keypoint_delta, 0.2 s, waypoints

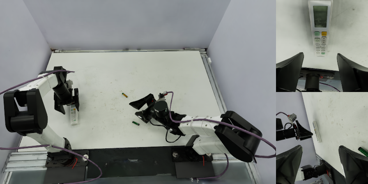R -10 758 401, -65 38 65, 33 92 -21, 71. L -363 806 417, -1 100 0, 97 1 26, 71. Camera 867, 0 83 55, 100 -1 0

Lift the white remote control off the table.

R492507504512464508457461494 L498502499497500495505500498
